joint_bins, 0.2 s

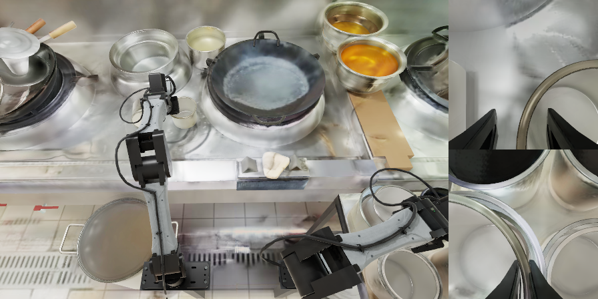R joints -71 59 50 -52 2 10, 80 -452 158, 14 -48 -87, -98 -17 -6, 9. L joints 7 139 121 -34 0 0, 616 286 90, 62 7 -78, 13 -99 1, 43. Camera -111 40 859, 56 2 -83, -1 -100 -3

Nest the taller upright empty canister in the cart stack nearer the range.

129 128 126 130 129 128 0 128 128 128 128 128 128 113
